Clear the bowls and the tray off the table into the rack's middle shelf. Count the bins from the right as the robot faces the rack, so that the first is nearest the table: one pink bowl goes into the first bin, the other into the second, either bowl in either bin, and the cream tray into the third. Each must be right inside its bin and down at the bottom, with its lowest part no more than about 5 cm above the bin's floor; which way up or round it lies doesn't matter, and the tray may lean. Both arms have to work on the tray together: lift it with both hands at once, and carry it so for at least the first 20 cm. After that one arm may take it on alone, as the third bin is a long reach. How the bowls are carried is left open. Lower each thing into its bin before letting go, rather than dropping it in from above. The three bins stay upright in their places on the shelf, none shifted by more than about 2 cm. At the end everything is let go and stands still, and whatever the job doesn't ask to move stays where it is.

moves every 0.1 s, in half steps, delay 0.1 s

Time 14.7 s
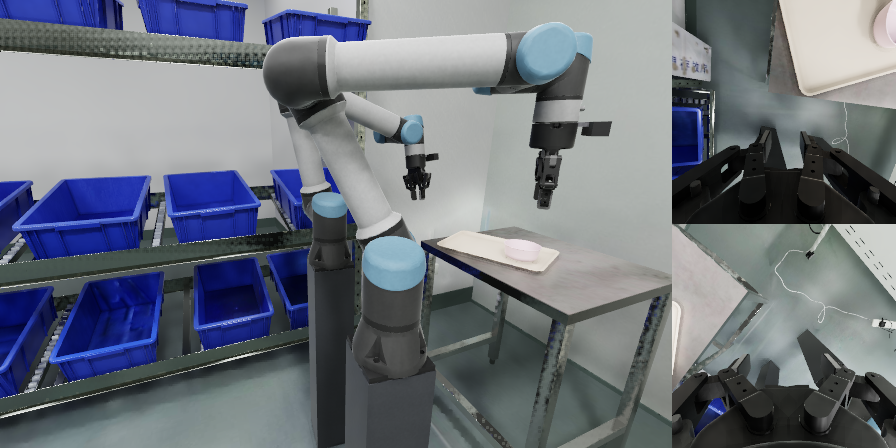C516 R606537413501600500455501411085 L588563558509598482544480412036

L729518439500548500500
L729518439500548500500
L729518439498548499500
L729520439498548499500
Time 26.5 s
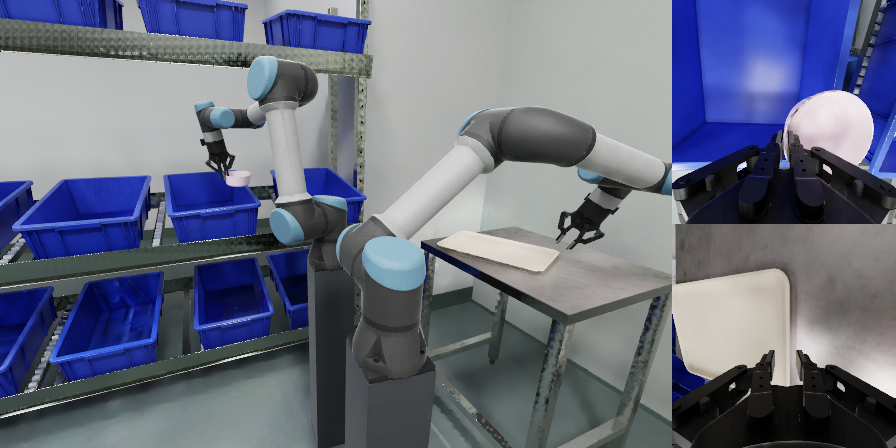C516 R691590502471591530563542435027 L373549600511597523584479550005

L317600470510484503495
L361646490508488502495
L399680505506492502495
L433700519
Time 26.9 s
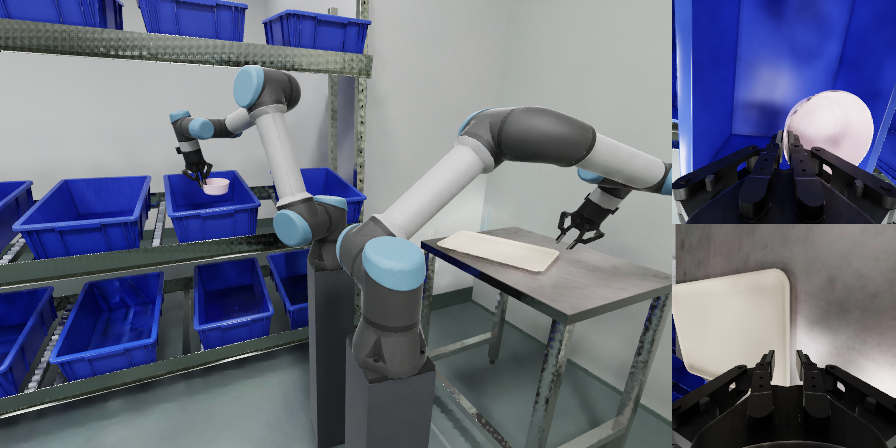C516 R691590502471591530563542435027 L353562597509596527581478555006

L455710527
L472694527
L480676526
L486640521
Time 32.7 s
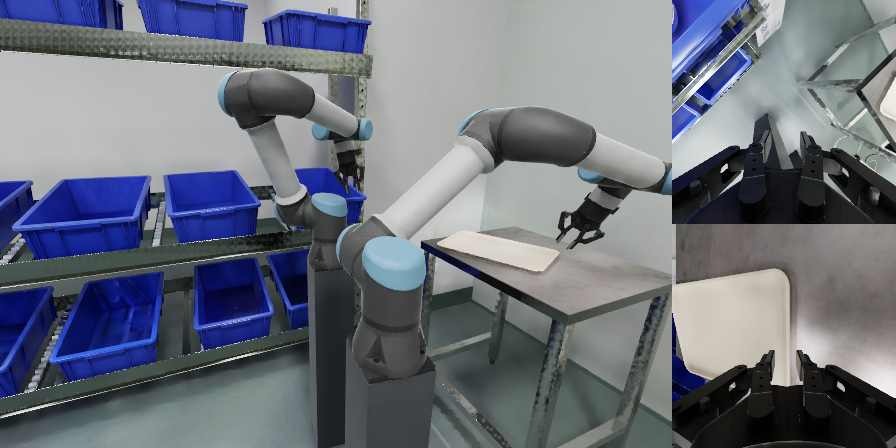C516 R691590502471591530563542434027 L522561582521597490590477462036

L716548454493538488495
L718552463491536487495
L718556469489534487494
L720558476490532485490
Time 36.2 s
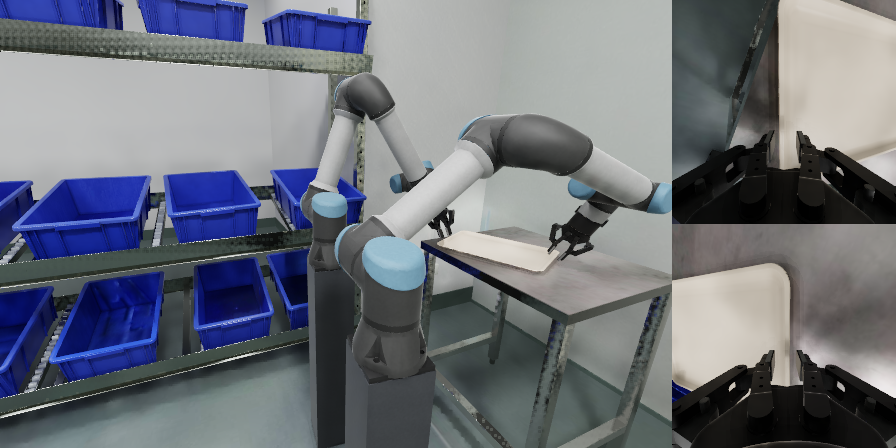C516 R689602507471591531563542435027 L613602563530591470563458435027

R495508505 L496506499
R497506503 L496504499
R497504503
hold
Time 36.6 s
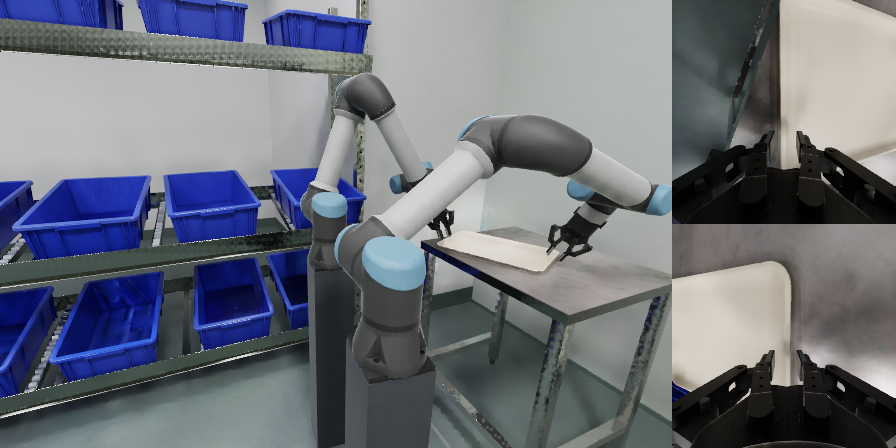C516 R688603508470590531563543435027 L613603563530591470564458435027

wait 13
R502500499 L502500499
R501502498
L502502499
R500502500 L502502499
R500504500 L502504499
L502504499
R500504500 L502506499
R499504502 L502508499
R499506502 L501508498
R498506501 L501508498
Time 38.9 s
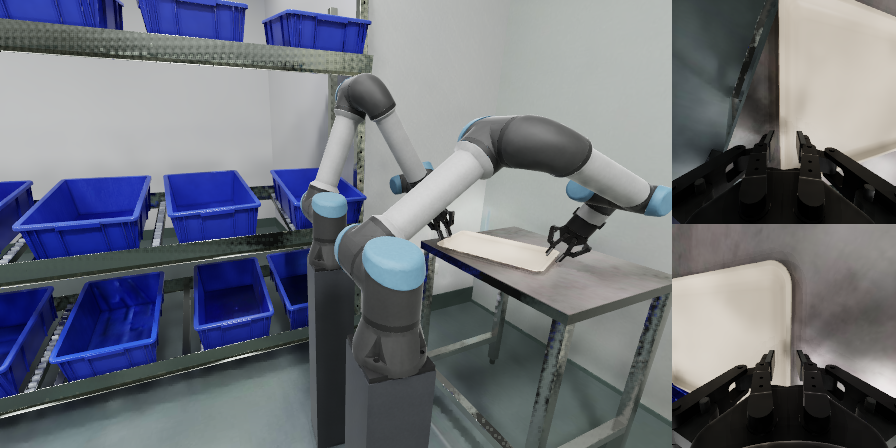C516 R688604508470590531563543435027 L613603562530591470564458435027

R498506501 L501508498
R498508501 L501508498
R498508501 L501508498
R498508501 L501508498
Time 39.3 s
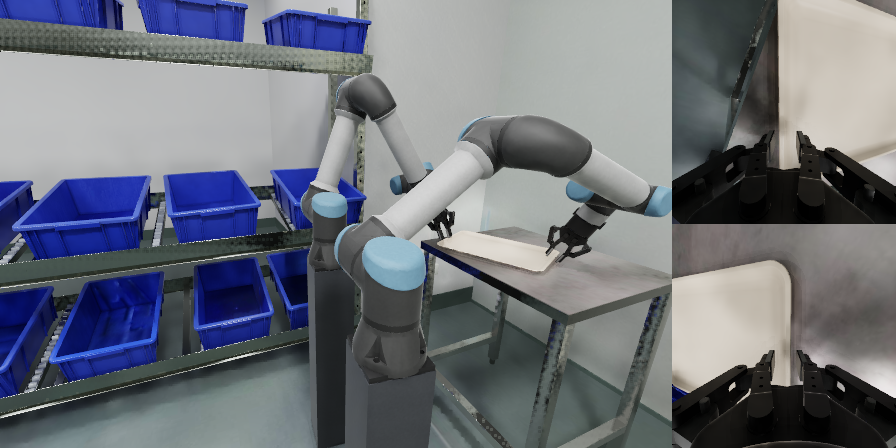C516 R688604508470590531563543435027 L613604562530591470564458435027

R497508503 L501508498
R497508503 L501506498
R495508503 L500506500
R495508503
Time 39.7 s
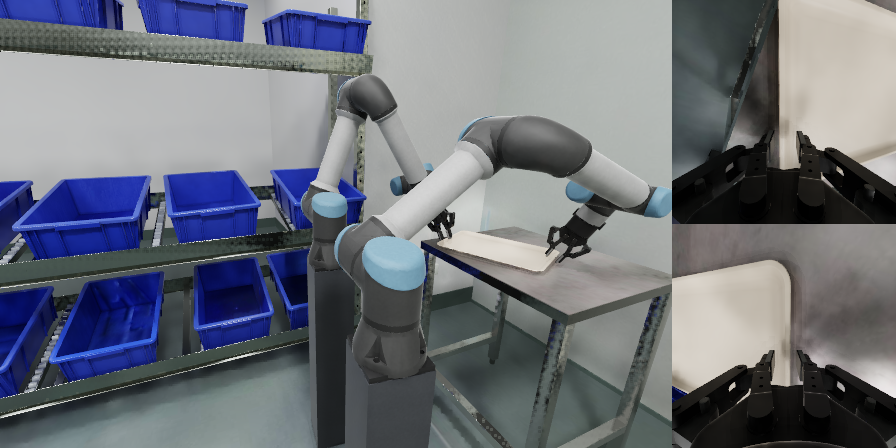C516 R688604508470590531563543435027 L614605562530591470564458435027

R497506503 L500504500
R498506501
R498504501 L501502498
R498504501 L501502498
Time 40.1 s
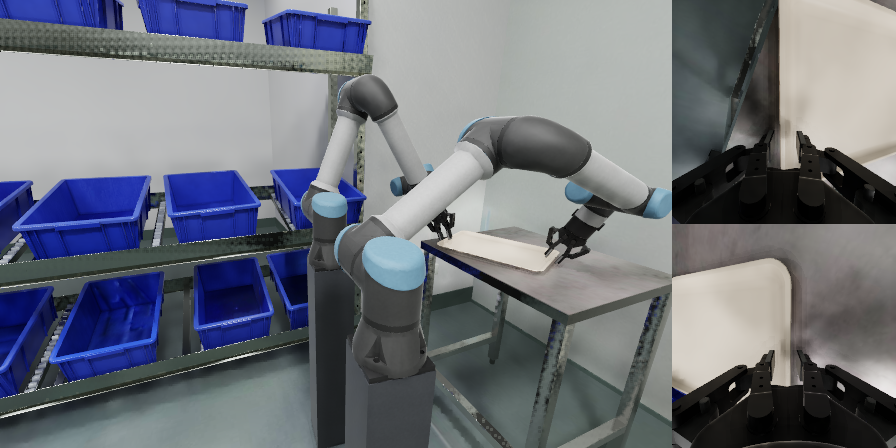C516 R687605508470590531563543435027 L614605562530591470564458435027

R498504501
R498504501 L501502498
R499504502 L499504498
R499504502 L499504498
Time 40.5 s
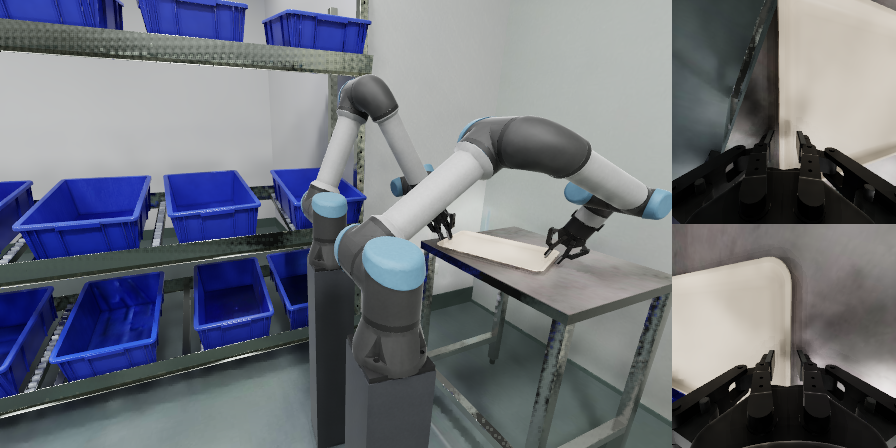C516 R687606508470590531563543435027 L614605562530591470564458435027

R499504502 L498504499
R499504502 L500504500
R500500500 L500500500
hold
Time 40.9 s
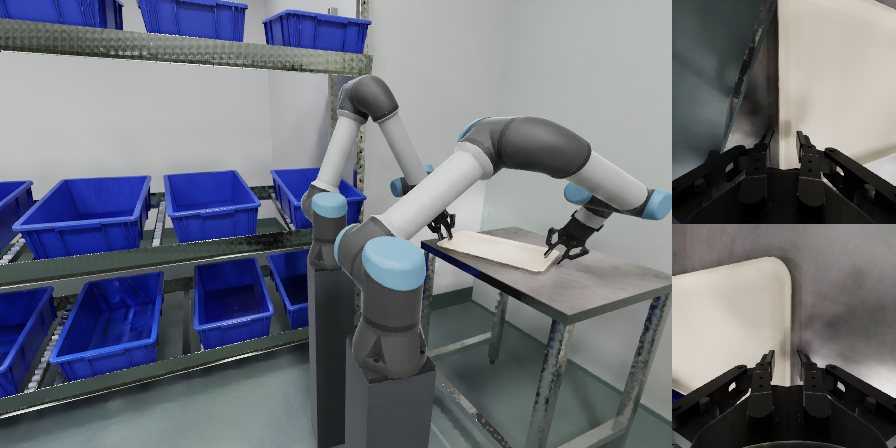C516 R687606509470590531563543435027 L614606561530591470564458435027

L498498499
L498496501
L499494502
L499492502
L499492502
L499492502
L499494502
L501494502
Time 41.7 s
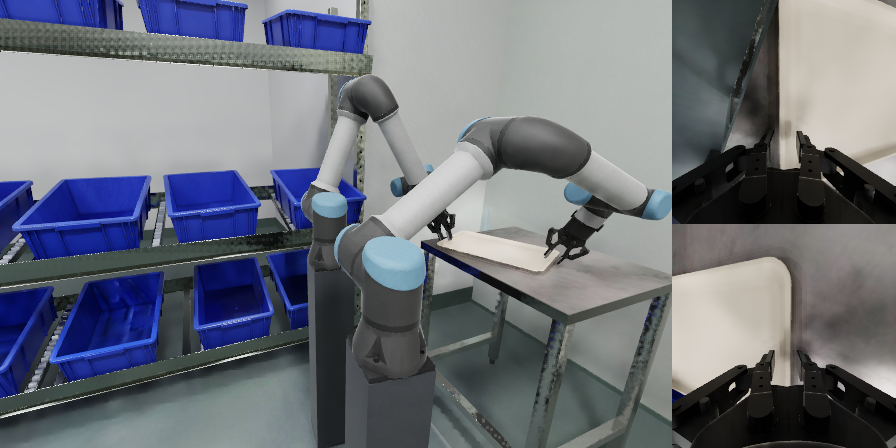C516 R687606509470590531563543435027 L614606561529591470564458436027

L501494502
L501496502
L499500502
hold
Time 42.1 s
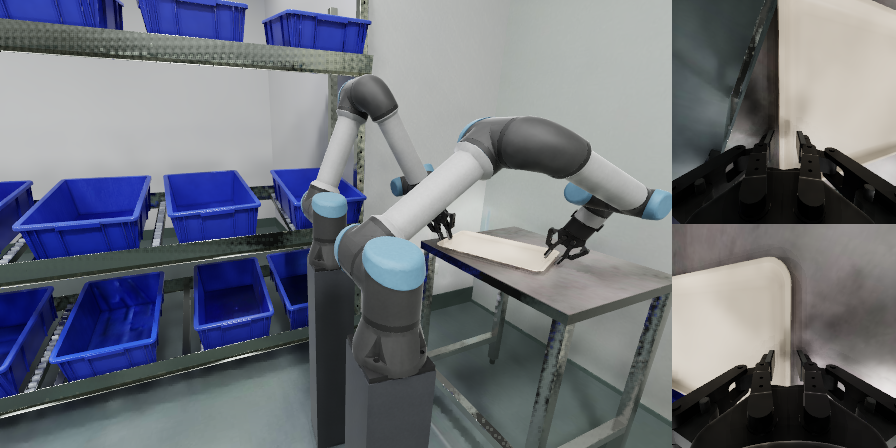C516 R687606509470590531563543435027 L614605562530591470564458435027

L500504500
L501504498
L501506498
L501506496
L501508496
L501510496
L501510496
L499510496
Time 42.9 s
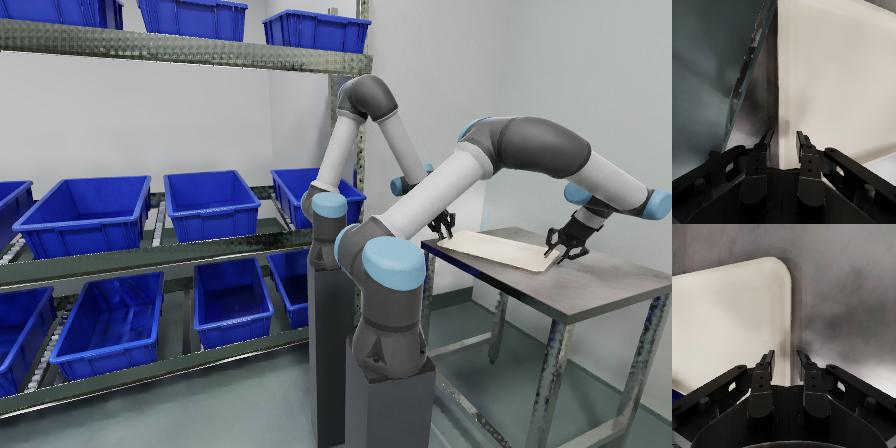C516 R687606509470590531563543435027 L614605562530591470564458435027

L499512496
L499512496
L499512496
L499510496
L499510496
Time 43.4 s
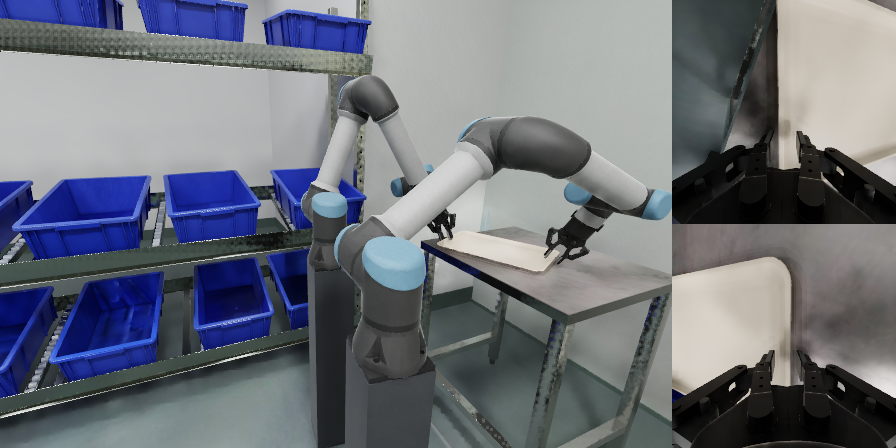C516 R687606509470590531563543435027 L614606562530591470564458435027

L500500500
hold
L498498499
hold
hold
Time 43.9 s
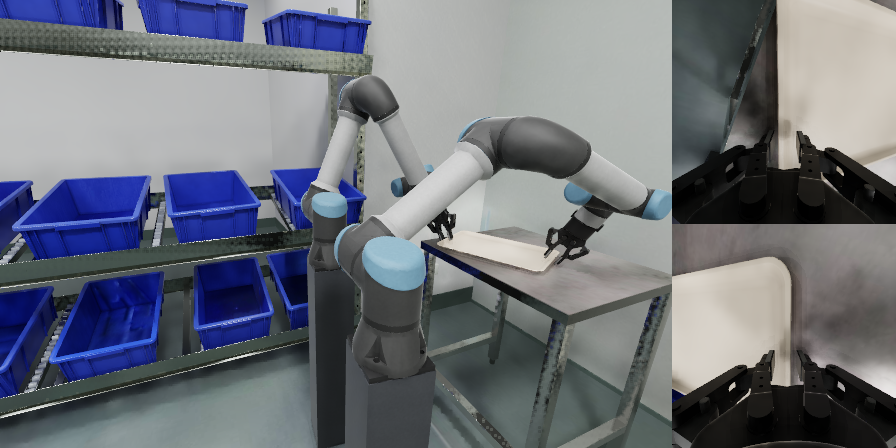C516 R687606509470590531563543435027 L614606561530591470564458435027

hold
hold
R500500500500500500494 L500500500501500498494
R500500500500500500494 L500500500501500498494
R500500500500500500494 L500500500501500498494
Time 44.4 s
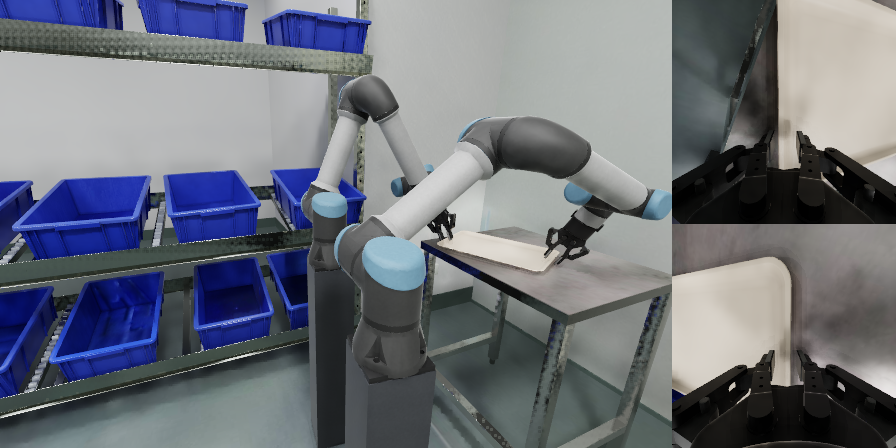C516 R687606509470590531563543435027 L614606561530591470564458435027

hold
hold
hold
hold
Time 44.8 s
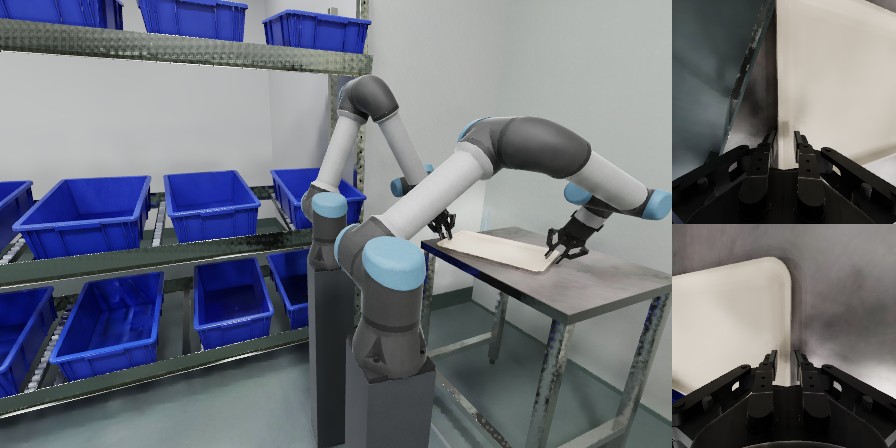C516 R687606509470590531563543435021 L614605561531591471563457435021

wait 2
L502504501
R500498500 L502506499
L502506499
L502506499
L502506499
L502506499
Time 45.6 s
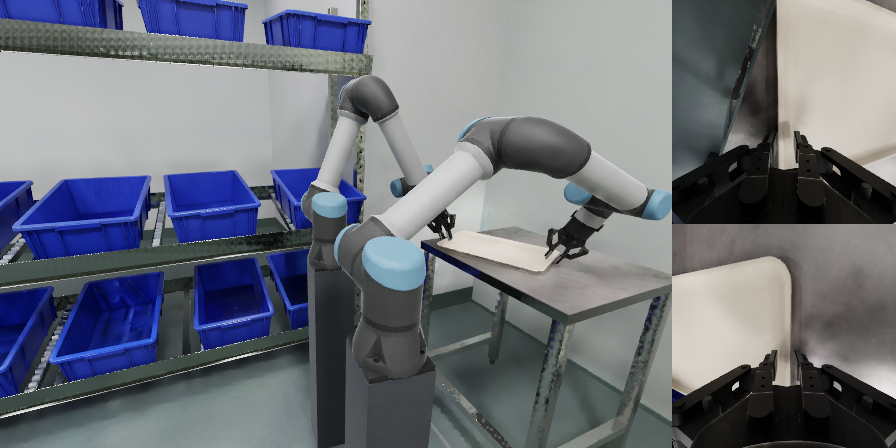C516 R687606509470590531563543435021 L615606561531590471563457435021

L502504499
hold
R500498500500500500479 L501502498499500502479
R500498500500500500479 L501502498499500502479
R500498500500500500479 L500500500499500502479
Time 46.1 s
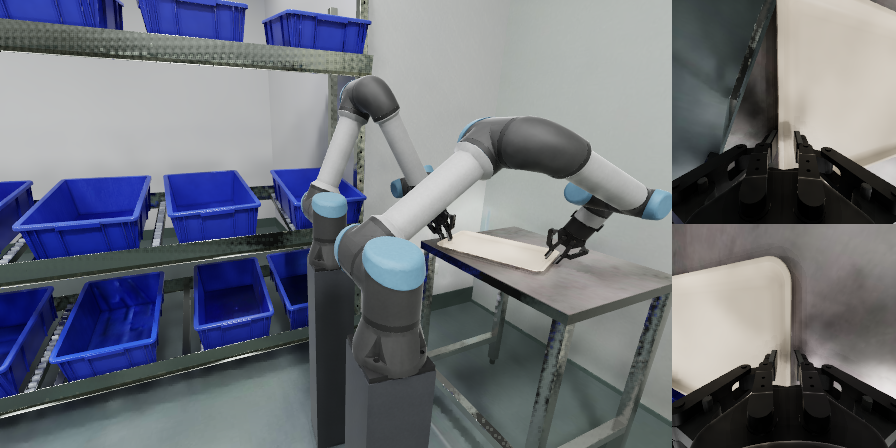C516 R687606509470590531563543435021 L615606561531590470563457435021

hold
R500492500500500500484 L498490501499500502484
R498484499500500500485 L493478502499500502485
R496468501500500500485 L491464504499500502485
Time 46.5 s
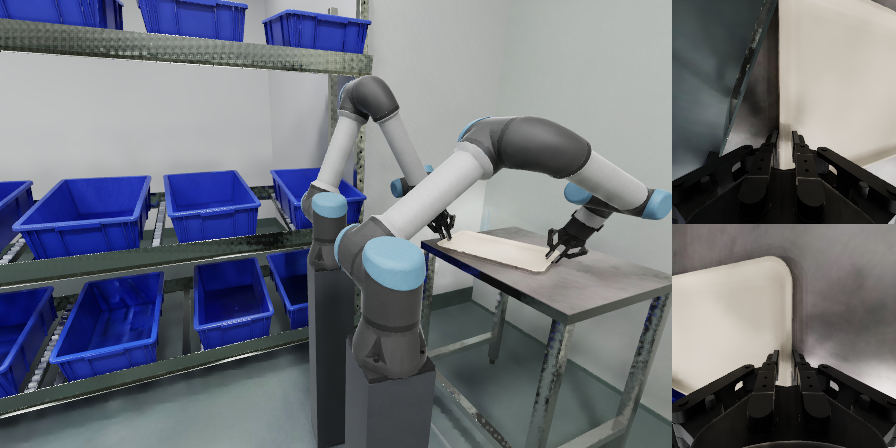C516 R687606508470590530563543435015 L614606561530591470564458436015

R493452502 L488450505
R493438504 L488438507
R493428504 L488430507
R495432505 L490434507
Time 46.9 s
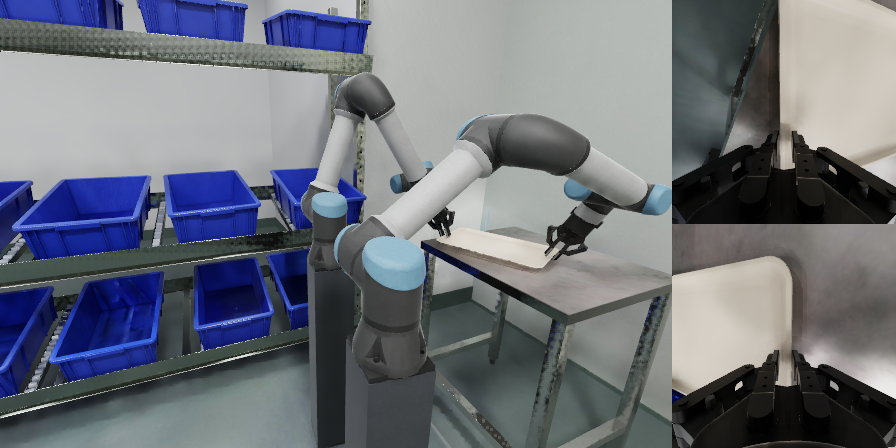C516 R686602509469590530563543435015 L613601562530591470564458436015

R495436503 L490442506
R498452501 L495456505
R500466500 L497470503
R502476501 L499482504
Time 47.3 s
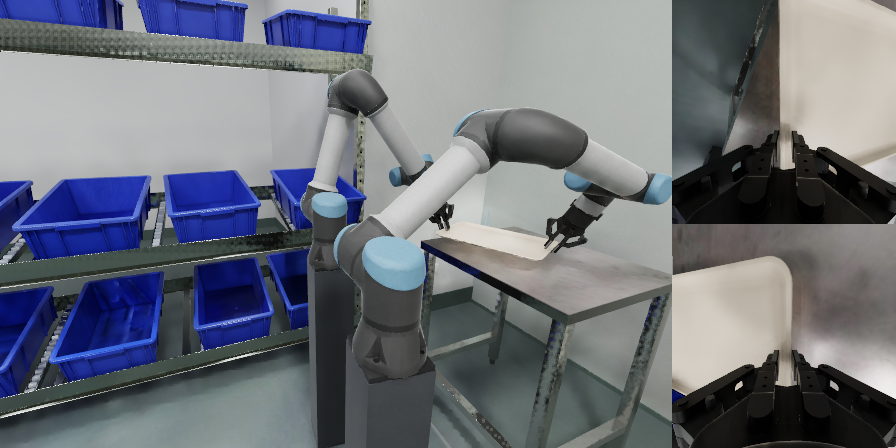C516 R684596509469590530563543435015 L612595562530591470564458436015

R504482501 L499488504
R504486501 L499492504
R504488501 L501494504
R504492499 L499496502
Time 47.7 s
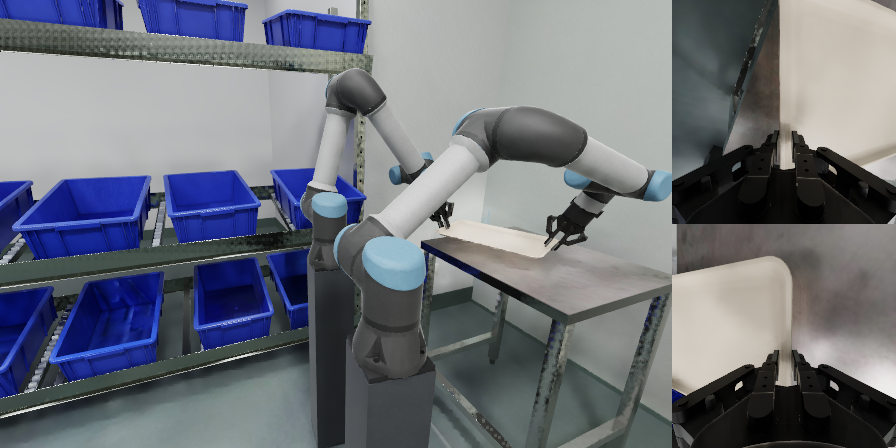C516 R684594509469590530563543435015 L612593562530591470564458436015

R504496499
R504496499
R504498499
R504498499
R504498499
R498488499 L494490500499500498490
R493478502501498498490 L485478500495498495490
R484460504500496500490 L474458497492496492490
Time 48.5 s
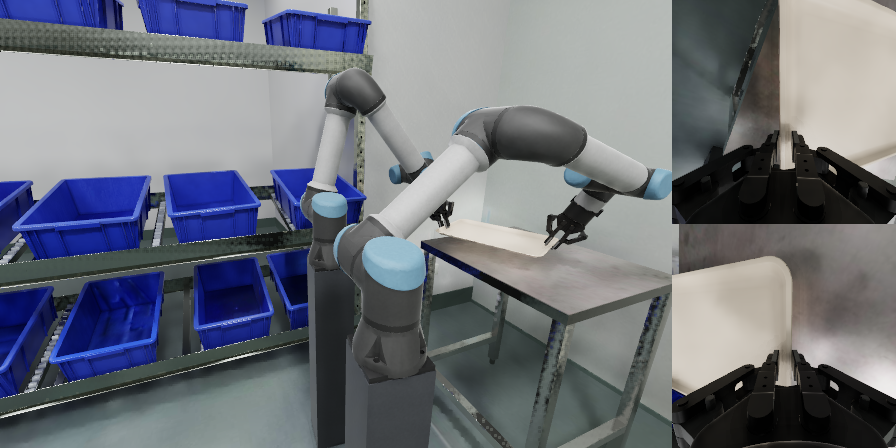C516 R684593509470590530563543435015 L612592562531590470564457436015

R478448506502494501490 L462444496490496491490
R464430511502492501490 L444422493487492488490
R454416514501490502490 L432406491487490488490
R443402519503488503490 L414392488485488486490
